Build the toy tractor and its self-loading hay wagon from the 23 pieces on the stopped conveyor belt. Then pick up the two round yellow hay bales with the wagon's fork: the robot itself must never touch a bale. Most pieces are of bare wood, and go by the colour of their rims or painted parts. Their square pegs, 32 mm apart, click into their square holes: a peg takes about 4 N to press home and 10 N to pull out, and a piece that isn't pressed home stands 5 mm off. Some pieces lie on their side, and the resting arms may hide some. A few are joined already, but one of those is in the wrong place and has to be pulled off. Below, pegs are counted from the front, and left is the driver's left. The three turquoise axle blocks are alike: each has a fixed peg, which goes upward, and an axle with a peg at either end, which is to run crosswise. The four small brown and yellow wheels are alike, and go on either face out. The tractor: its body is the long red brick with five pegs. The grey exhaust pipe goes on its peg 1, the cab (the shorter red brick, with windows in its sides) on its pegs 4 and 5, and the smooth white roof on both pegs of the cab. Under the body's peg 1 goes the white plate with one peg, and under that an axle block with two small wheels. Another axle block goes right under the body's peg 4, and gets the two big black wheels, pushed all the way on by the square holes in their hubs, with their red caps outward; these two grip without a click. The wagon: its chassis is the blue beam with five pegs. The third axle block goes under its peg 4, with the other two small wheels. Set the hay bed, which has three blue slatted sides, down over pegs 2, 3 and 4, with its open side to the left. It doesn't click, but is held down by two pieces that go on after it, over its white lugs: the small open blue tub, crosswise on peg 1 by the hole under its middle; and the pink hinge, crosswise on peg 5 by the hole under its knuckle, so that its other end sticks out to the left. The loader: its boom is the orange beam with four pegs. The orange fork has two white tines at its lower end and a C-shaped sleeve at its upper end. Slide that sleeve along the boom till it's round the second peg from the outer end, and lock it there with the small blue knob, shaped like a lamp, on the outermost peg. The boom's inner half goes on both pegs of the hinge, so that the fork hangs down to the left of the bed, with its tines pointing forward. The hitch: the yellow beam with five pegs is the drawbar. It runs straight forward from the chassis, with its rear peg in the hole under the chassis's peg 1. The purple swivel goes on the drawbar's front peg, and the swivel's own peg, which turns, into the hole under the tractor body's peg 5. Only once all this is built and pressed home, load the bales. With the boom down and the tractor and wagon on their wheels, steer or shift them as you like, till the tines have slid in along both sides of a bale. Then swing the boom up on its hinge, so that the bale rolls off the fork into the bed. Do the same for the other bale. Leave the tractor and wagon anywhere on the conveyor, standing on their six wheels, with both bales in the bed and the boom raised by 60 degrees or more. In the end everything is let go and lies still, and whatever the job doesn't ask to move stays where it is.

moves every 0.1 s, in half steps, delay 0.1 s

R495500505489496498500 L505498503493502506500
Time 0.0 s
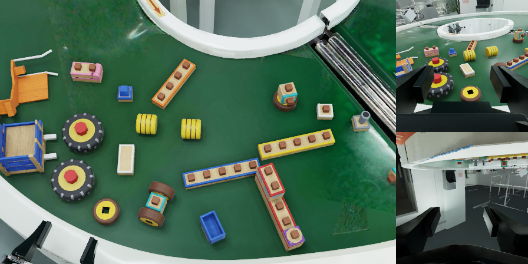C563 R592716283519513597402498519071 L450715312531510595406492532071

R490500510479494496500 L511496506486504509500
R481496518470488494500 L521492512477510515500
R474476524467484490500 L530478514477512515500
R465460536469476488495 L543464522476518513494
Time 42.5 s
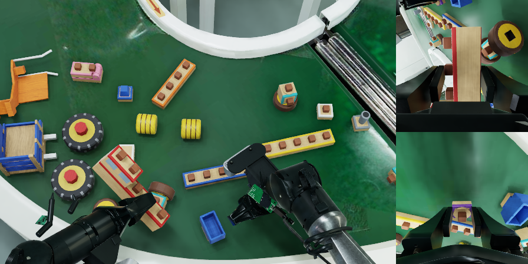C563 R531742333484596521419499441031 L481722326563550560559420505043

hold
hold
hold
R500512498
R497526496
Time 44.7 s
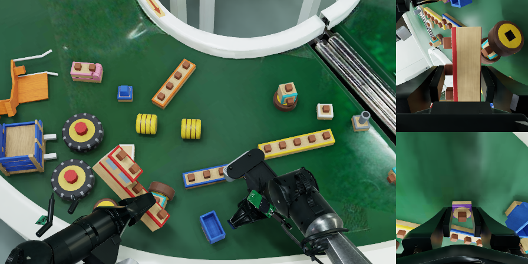C563 R531748333484596522419501441031 L481722326563550560559420505043

R502506498
R502504498
R502504498
R502504498
R502504498
R502504498
R502504498498500500522
R502504498498500500522
R502504498498500500518
hold
R497498496
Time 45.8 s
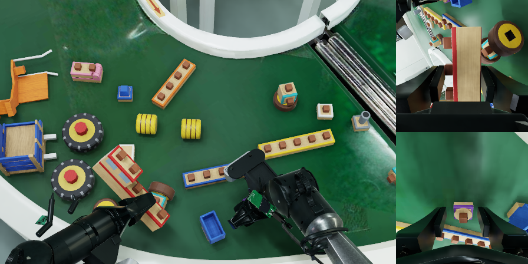C563 R532749333485596522419501441051 L481722326563550560559420505043

R497498496
R497498496
R498498498
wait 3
R502476491
R505452487
R519440502503504505500
R530428526512510510500
R545424560521514514500 L508496509498502498490
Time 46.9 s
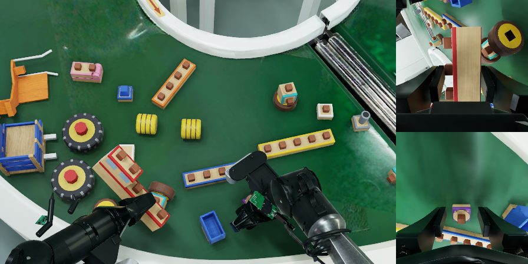C563 R533746331485597519419499442052 L481722326563550560559420505043

R555424578526518515500 L516490519497502496490
R548430576526516515500 L519490521497502495490
R538434568525512513500 L517494515497502495490
R520444549520506508500 L514500507
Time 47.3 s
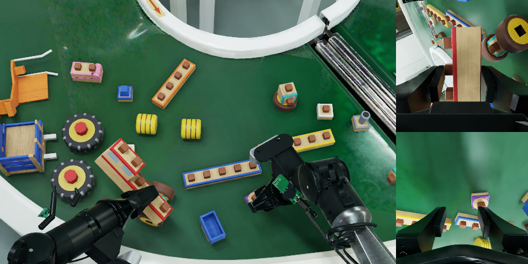C563 R541741339481595526414497449052 L482720329563549560558419506043

R507450535518504507500 L511502502
R499454527515502505500 L508502498
R499458525513502505500 L505502497
R501458522513502505500 L504502497
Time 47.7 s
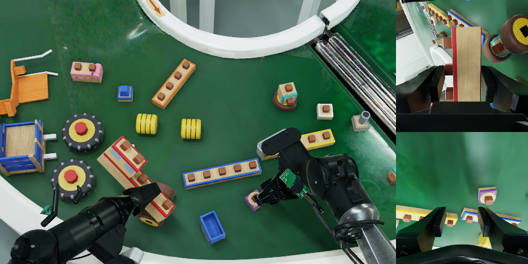C563 R543740341480594529413497450052 L483720330564549559557418506043

R501458522513502503500 L504502499
R500464520511502504500 L504502499
R501476514509502502500 L504500497
R502488508 L504498497
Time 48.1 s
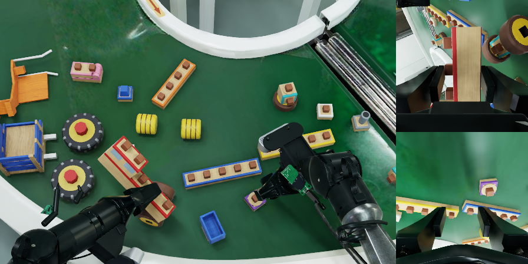C563 R543736344479592533413498450052 L483720330564549559557418506043

R500496502
hold
hold
hold
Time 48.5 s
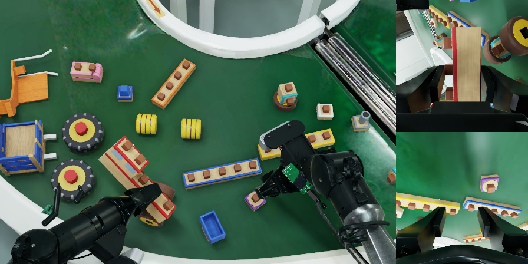C563 R543735345479591535413498450052 L483720330564549559557418506043

hold
R513494512502504502500 L507486505499500494490
R524486526505506503500 L516474509500500490490
R546472546511510506500 L525474521500500488490
R560460561516514509500 L528480529498500488490
R586452578522518510505 L540482545496500489490
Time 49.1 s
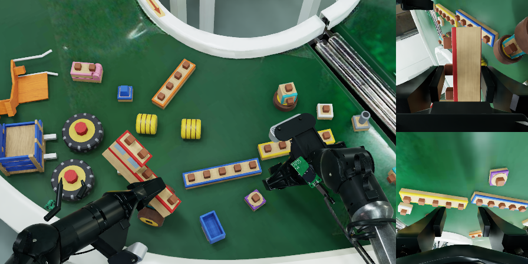C563 R548732349478589539411498455052 L486717332567546559553416506043

R605446591526520509505 L550480555495502487490
R620454596530524508500 L560480561495502485490
R628464596532526508500 L562482561495500485490
R626496588530526506500 L562484555495502485490
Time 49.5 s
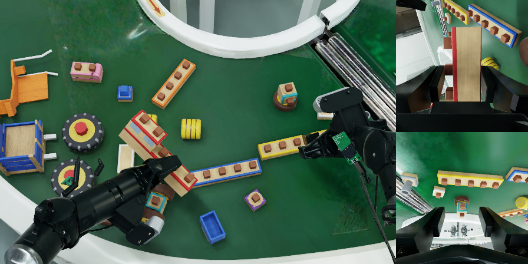C563 R566724363480582554406499467056 L494715342569544557547413510043

R623520583527528505500 L560484551495502485490
R599550563521526504500 L552486544497500486490
R577568545516524501500 L548484537500502488490
R550570524510520500500 L543482528502502489490
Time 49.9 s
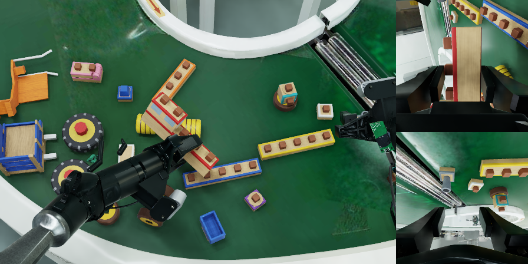C563 R585729375488574566402500482056 L503717351572543555542410515043

R535564513508516498500 L537480523502502489490
R520534508506510499500 L525476511504502491490
R512510508506504499500 L515472501505502493490
R507496507 L507468494507504494490
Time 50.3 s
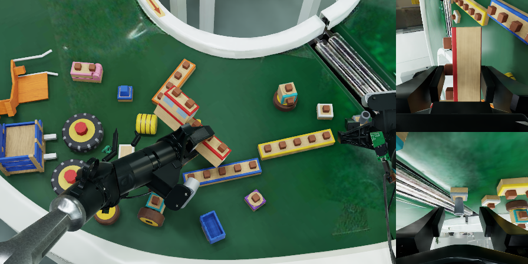C563 R590740376493573568401500490056 L508719356572542554539410518043

R506492507 L505468493507504496490
R505492505 L505468493507504494490
R503494504 L505468493507504494490
R503494504 L505470493507504496490
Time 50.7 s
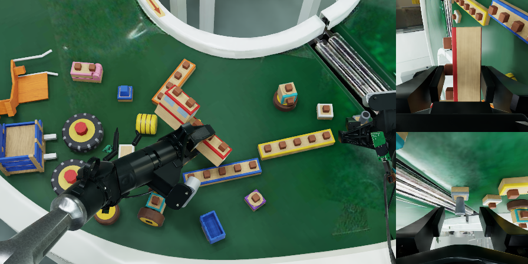C563 R590740376493572569401500490056 L508718356573542555539410518043

R502496502 L505474493505502497490
L503482493
L503492495
hold
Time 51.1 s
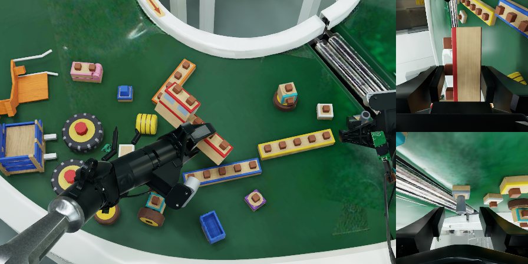C563 R591740377493571570400501490056 L509715356574539555537409515043

hold
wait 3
R496514503
R493532506
R491542508498500498500
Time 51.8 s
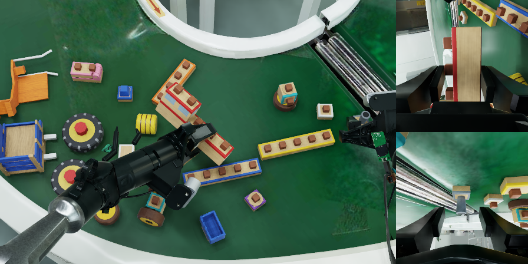C563 R591740377494571570400501490056 L509715355574539555537408515043

R489550506
R491536508
R498520509500498500500
R499508506
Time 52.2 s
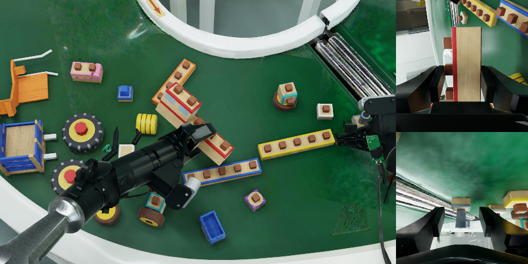C563 R591746378494572569400501491056 L509715355574539555537408515043

R499500506
R501498506
R499500504
R499500504500500500460
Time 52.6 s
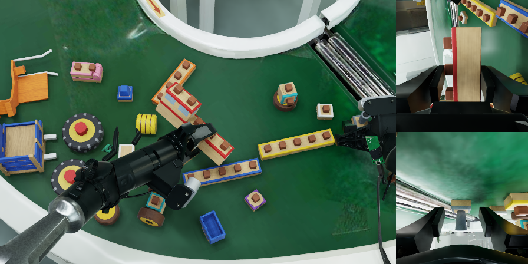C563 R591747378494571570400501490056 L509715355574539555537408515043

R499500504500500500460
R499498504500500500460
R498498502500500500471
R498498500500500500471
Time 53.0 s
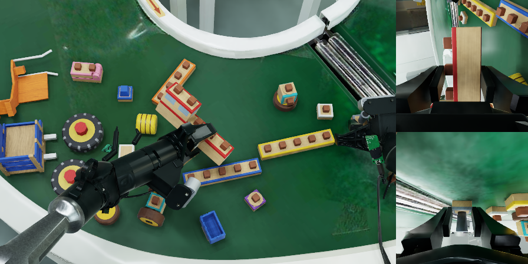C563 R591747379494571570400501490031 L509715355574539555537408515043

R498500500500500500471
R494478501
R490456502502498500490
R490448502
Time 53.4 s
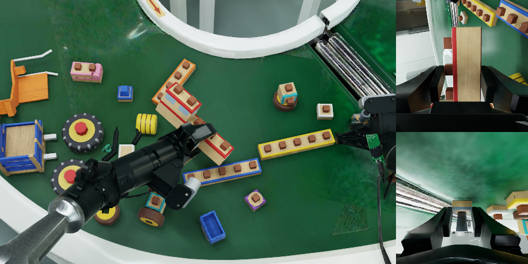C563 R591746379495571570400501491031 L509715355574539555537408515043

R492444500
R495460497
R498478492
R501488494
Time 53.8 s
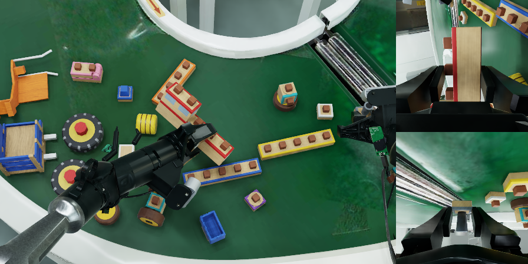C563 R590739380494571570400501490031 L509715355574539555537408515043

R501492494
R501494494
R501494496
R501494496
R501496496
R501496496
R499500496
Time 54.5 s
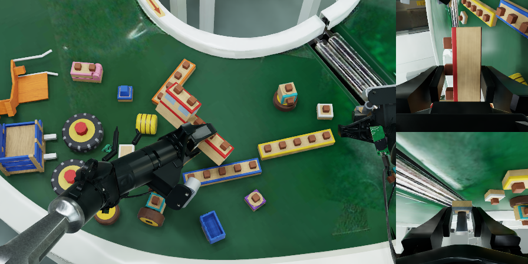C563 R590738379494571571400502490031 L509715355574539555537408515043

R499502496
hold
hold
hold
